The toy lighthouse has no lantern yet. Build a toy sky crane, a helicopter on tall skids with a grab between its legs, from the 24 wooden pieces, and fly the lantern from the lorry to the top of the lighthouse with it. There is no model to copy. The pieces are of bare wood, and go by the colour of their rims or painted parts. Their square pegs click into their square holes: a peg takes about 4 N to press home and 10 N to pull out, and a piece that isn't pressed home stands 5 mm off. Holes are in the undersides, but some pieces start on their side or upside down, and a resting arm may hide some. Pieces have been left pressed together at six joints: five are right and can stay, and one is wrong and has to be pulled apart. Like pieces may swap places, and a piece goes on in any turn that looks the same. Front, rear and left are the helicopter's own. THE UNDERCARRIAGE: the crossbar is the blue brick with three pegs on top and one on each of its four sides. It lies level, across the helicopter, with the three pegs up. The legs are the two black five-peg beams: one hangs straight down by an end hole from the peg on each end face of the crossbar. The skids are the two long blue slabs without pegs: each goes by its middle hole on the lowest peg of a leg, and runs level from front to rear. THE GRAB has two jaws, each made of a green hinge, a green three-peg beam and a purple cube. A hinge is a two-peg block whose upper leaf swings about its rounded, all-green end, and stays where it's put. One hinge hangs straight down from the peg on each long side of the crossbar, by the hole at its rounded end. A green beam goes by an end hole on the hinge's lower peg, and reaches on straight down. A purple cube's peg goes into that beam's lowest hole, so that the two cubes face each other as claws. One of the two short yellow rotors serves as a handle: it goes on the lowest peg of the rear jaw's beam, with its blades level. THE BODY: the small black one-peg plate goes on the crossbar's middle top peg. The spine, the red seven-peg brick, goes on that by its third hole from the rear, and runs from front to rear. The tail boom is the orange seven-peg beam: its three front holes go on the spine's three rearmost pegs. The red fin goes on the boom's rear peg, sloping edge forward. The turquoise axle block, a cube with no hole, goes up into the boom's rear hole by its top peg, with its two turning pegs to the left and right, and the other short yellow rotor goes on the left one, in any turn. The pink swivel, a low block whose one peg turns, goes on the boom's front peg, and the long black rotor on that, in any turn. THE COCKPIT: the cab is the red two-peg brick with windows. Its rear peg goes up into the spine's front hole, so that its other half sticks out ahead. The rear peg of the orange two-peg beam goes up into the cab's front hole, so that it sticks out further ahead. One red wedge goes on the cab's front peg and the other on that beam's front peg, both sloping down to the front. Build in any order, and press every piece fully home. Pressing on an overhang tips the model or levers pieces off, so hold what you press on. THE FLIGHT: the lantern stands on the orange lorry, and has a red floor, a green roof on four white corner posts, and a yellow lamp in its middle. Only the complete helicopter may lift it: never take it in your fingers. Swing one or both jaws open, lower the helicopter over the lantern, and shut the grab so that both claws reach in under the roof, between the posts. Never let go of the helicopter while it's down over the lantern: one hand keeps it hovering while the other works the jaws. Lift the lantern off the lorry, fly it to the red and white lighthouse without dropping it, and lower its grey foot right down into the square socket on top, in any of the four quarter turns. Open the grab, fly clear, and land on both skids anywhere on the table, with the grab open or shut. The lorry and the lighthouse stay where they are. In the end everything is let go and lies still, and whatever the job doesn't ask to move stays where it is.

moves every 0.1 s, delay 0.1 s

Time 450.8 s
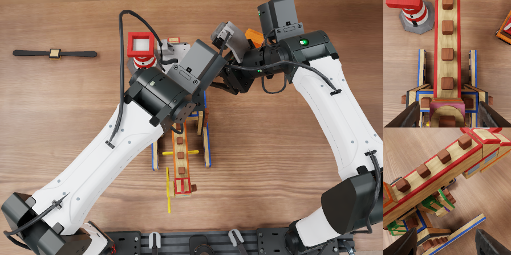C571 R513664335434573516547524585049 L497660325495587548600502506049

L500509498
R509497491501508496500 L500502492497500502500
R518494483501515491500 L500496487496500502500
R532490472503525487500 L500484484497499502500
R541485468506531486500 L503471486
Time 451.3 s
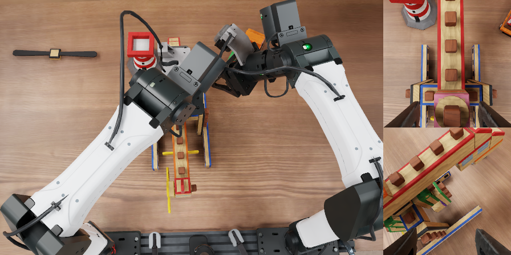C571 R516664333439577522556522580049 L496659323493589546600505505049

R548488467507536487500 L499473501502492498500
R552493470508540488500 L494482515502487499500
R551499474507539490500 L485500538501479501540
R549501478507536493500 L476516555501474503540
R535504488505526495500 L464526565501470504523
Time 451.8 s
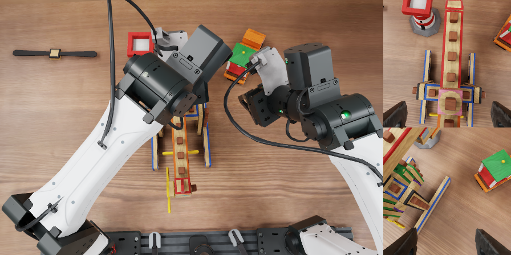C571 R533657320466579551586504551049 L495649327490587548599503515079

R520506495502516497500 L460527565502470504506
R509508499500508498500 L455526564504470503500
R504508499500504498500 L452526561505470503500
R502508498 L447530556505471503500
R501508497 L444533552505472504500
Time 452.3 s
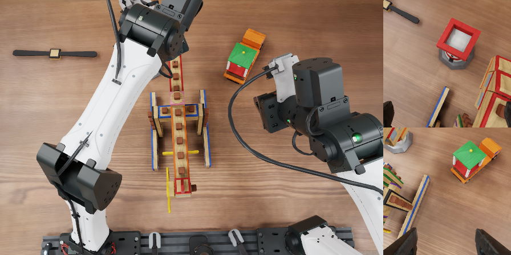C571 R540656319477578558593500536049 L477659353469585543586506550093

R501505497 L442539546504473504500
R501501498 L441542542504474504500
L439547536504475504500
L438549531503476504500
L435551524502476505500
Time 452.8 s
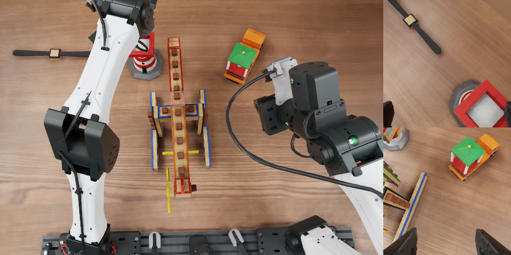C571 R540658319479578558594499535049 L454673372453580537565504576093

L433556519501476505500
L432557514501477505500
L431558508500477505500
L432559501499478505500
L434562497498478505500
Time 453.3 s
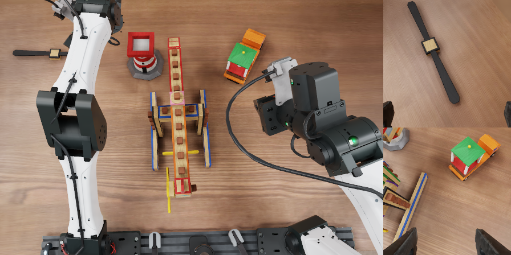C571 R540658319479578559594499535049 L427689381440576526541501591093

L441558492498480504500
L446555490498482504500
L465539491498488503500
L482528490497492502500
L493522492497496501500
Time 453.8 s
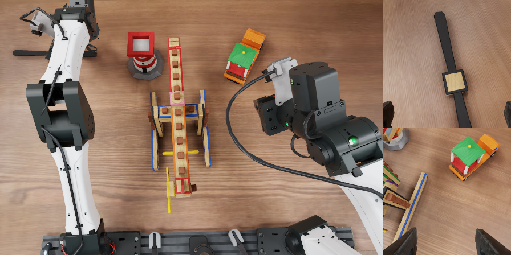C571 R540658319479578559594499535049 L406702380433573515522500598093

L497521493497497501500
L497521492496497500500
L497519493496497500500
L498517494496498500500
L498515495496498500500
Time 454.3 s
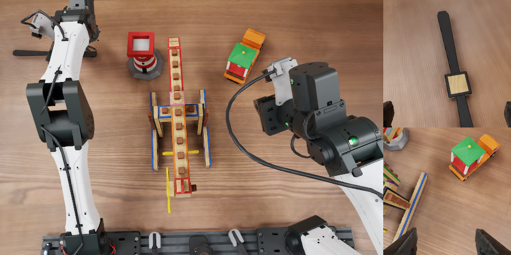C571 R540658319479578559594499535049 L405705380432572514520500598093

L498508496
L498502498
L498497501
L499496501
L499496501
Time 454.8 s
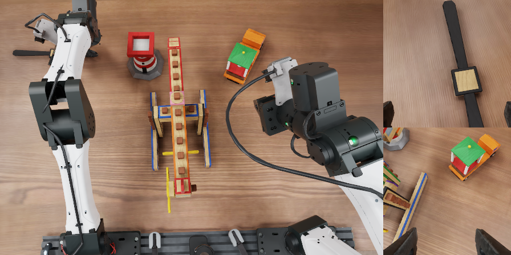C571 R540658319479578559594499535049 L405709378432573510518503598093

L499496502
L499496502
L499496502
L499497502
L500497501
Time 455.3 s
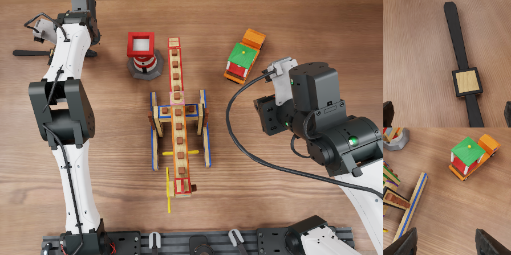C571 R540658319479578559594499535049 L405709378432573510518503598093

L500498501
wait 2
L493506502
L485513504
L481519504
L481524504
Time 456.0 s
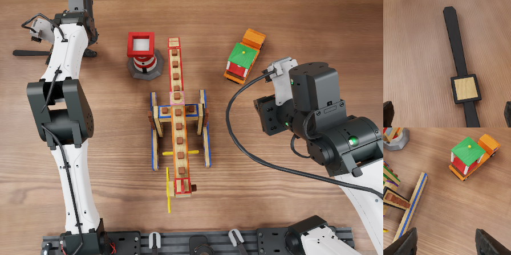C571 R540658319479578559594499535049 L402709379432572511517501599093

L486523503497503499500
L490521503497504499500
L494519503497504499500
L496520501496503498500
L498521499496503498500
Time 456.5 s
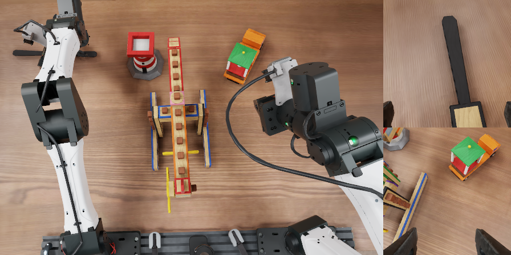C571 R540658319479578559594499535049 L395713381431571511516500599093

L499517501497503498500
L501511501498503498500
L502510500498503498500
L503510500498503498500
L503510500498502498500
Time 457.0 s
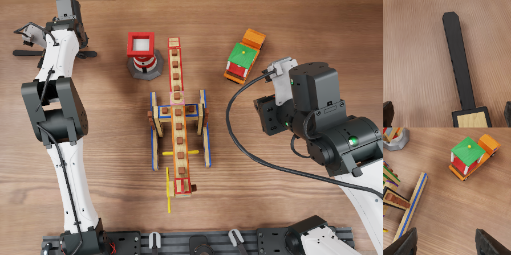C571 R540658319479578559594499535049 L394715381431571511517501599093

L503511499498502498500
L503510499498502498500
L502510498498501499460
L502508497498501499460
L501505498498500500460
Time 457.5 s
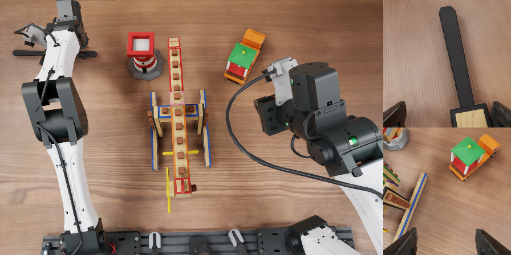C571 R540658319479578559594499535049 L395717381432572512518502598063

L501503498499500500460
L500500500500500500460
L500499500500500500470
L500499500500500500470
L500499500500500500470
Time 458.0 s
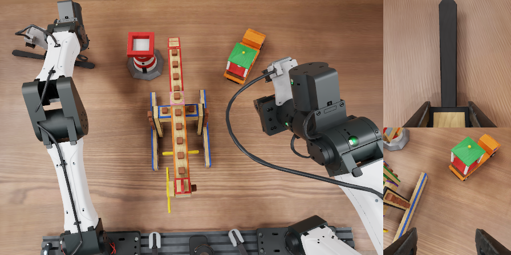C571 R540658319479578559594499535049 L395718381432573511519503598031

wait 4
R492499505498492499500 L503489501
R484499509497483497500 L505480502500501500490
R474498516496472497500 L514466507502504500490
R468495519496465497500 L522453513504506500490
R464493521498460500500 L537439516506511500490
R462492522500456502500 L552427521509515501490
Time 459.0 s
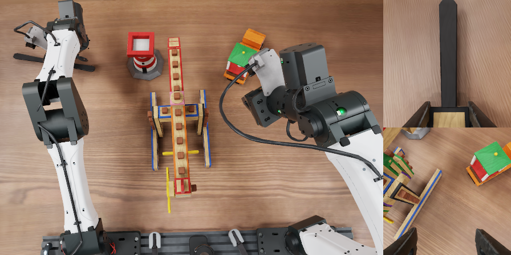C571 R532660323468583546581499558049 L397717378434574506521510597030

R462493523503454505500 L564419518509518500490
R462493524505454508500 L567419510507518500490
R463494523507454512500 L565425502506518499490
R464494524509455515500 L563432497505518499490
R467494525512458519500 L562435491504518499490
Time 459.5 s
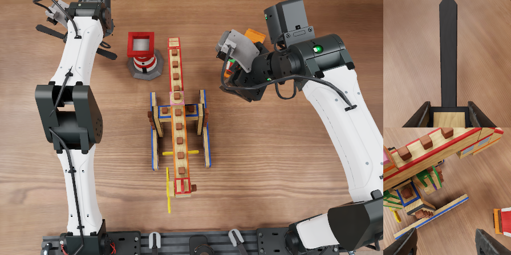C571 R519661331445581521540504592049 L422695383438574524543506590030

R469494526514460522500 L563434487504519499490
R475493523514465523500 L563434482505519499490
R479493522515470523500 L562434479505520499490
R487492514511480518500 L560436473504520499490
R493491507508488512500 L558439469504521499490
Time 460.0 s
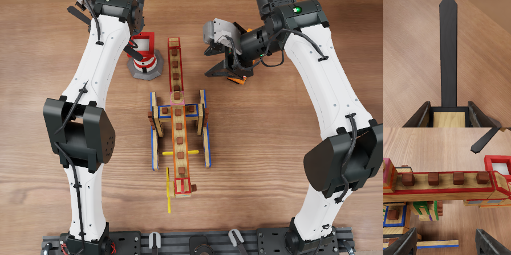C571 R510663340424565500497496600049 L448676377446575539564506576030

R497490504504494508500 L557445463504521498490
R499492504502497505500 L557449458504522498490
R500496505500499504500 L556453453503523498490
R501498505499500503500 L554456449503524499490
R501500504 L550460444503525499490
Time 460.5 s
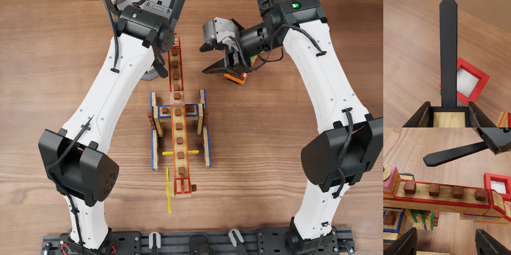C571 R508660341420559498490489599049 L472661362461575553584505554030

R501500503 L546462441503526499490
L541465438504526498490
L538468436504526497490
L531477442504524497490
L525486450504521497490
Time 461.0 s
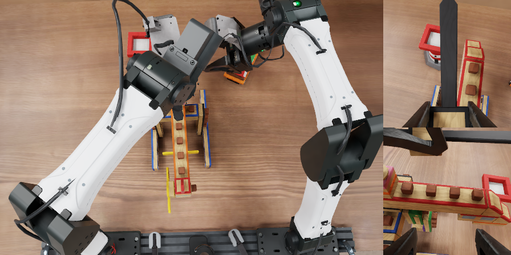C571 R508660342419558498490490599049 L491651337481575564597506522030

L515499467503514498490
L509508479503509498490
L504505489502505498490
L502497492502503498490
L503488495504503496490
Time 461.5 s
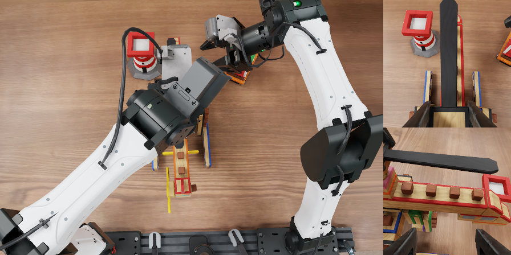C571 R509660342419558498490490599049 L496656327490575566599506508030

L503487495504502496490
L502487494503502496490
L502487495503502496490
L501489496503501497490
L501494498
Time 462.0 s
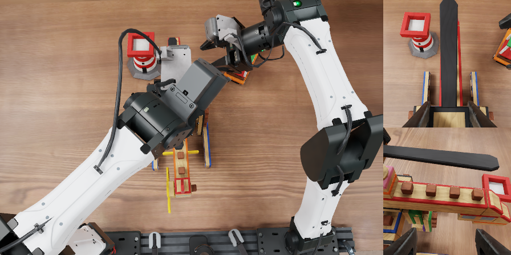C571 R509660342419558498490490599049 L496653326493574567600504506030

L501499499
hold
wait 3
L501504501
L501508501499499502490
L500508500
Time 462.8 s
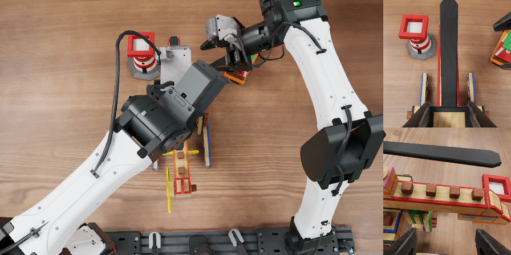C571 R509660342419558498490490599049 L497653325494573568600503506030

L500508501
L499508501
L499506502
L499505502
L499504502
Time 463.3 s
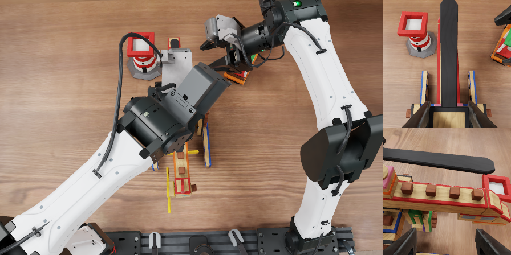C571 R509660342419558498490490599049 L497654325494574568600504505030

L499506502
L499506502
L499506502
L499504502
L499502502
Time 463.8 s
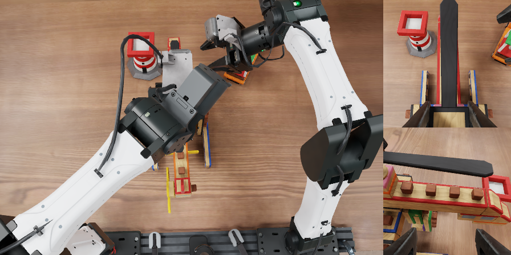C571 R509660342419558498490490599049 L497656325493574567600504505030

L499502502
L499502502
L500502502
L500502501
L500502501
hold
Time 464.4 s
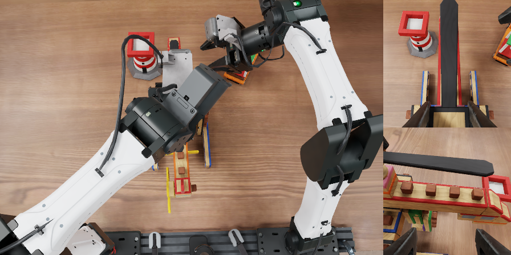C571 R509660342419558498490490599049 L497656325493573568600505506030

hold
hold
L500501501
L500502501
hold
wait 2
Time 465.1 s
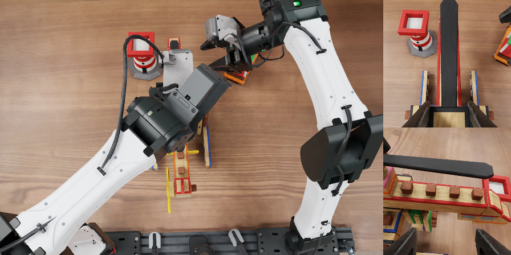C571 R509660342419558498490490599049 L497656325492574567600505506031

hold
L501513498497501501490
L501527496494501502490
L502540490488503504490
L504553484482505505490
L504549484482505505490
L504548484483505505490
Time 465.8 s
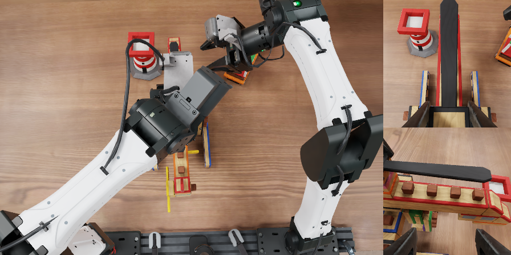C571 R509660342419558498490490599049 L497658326491573568600505507031

L505546485483505505490
L505546485483505505490
L503527492490503502490
L502509498497501500490
L501502498498501500490
L500495499501500500490
L501495499
L500496500
L499496500
L499496500
L499496500
L500496500
L500496500
L499496500
L499496500
L500496500
L500496500
L500496500
L500496501
L500496501
L500496501
L500496501
L500496501
L501496501
L500496501
L500496501
L500496501
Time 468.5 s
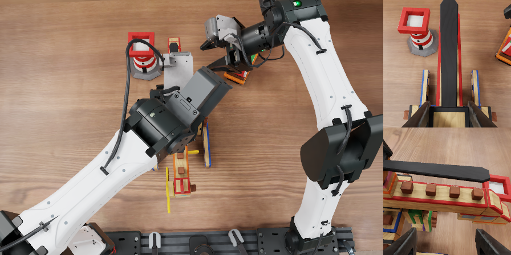C571 R509660342419558498490490599049 L497658325491573567600505507031

L501497501
L500497501
L500497501501500499520
L500497501501500499520
L501497500500500499516
L500507497
L500510496497501501500
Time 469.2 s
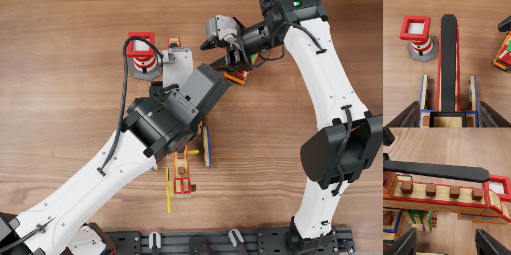C571 R509660342419558498490490599049 L497655326491571570600504508049

L500510496497501501500
R516499501498508496500 L501504489496501501500
R532498503495517492500 L501499482496501502500
R551498502491528488500 L502487476497501501500
R562491499492535486500 L503473476
R567488494492540486500 L493467484497502498500
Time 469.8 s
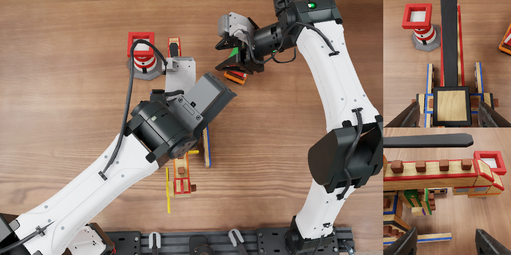C571 R519662344424565507508498600049 L497656320489575565599510505049

R568490491491543487500 L482470492492504501500
R569495488490545488500 L474483500483514502500
R569499486489547490500 L469495506475522504500
R569500483491548492500 L475516508472534504500
R568500480493549493500 L488533511472542501500
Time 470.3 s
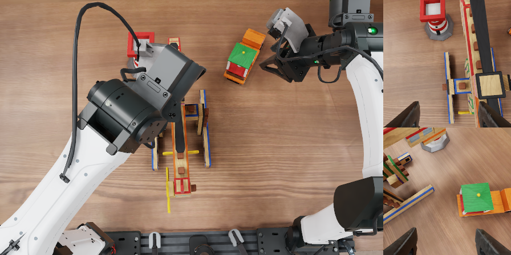C571 R545659343448577536559502581049 L484646318491585552599514495049

R567500476495549494500 L496550511474549497500
R566500473496549495500 L498557510476552493500
R564501469498550497500 L497559508483554487500
R563502467500550498500 L496557507488554482500
R559502464502549499500 L493550505497552476500
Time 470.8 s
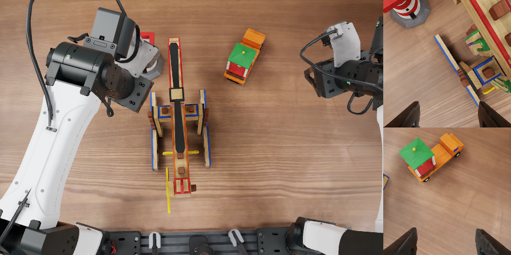C571 R571658335482582555595500531049 L473662324514596526584502446049

R557502463503548499500 L492543505504550471500
R550503464504544499500 L493534502513546468500
R544503466505540499500 L495528502519542466500
R530503476503527499500 L511518493522538464500
R517503486502517499500 L525511487523535463500
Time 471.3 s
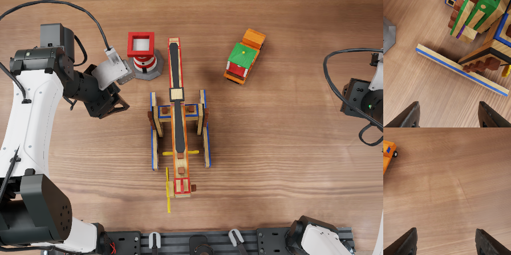C571 R590658324514579559597500477049 L462678325551584516545490411049

R508504493501508499500 L540503480521531464500
R505504494500505498500 L545497478519526465500
R504502495501503498500 L534495485513517473500
R504502495501503498500 L521495493508509481500
R502501496 L513496498503504487500
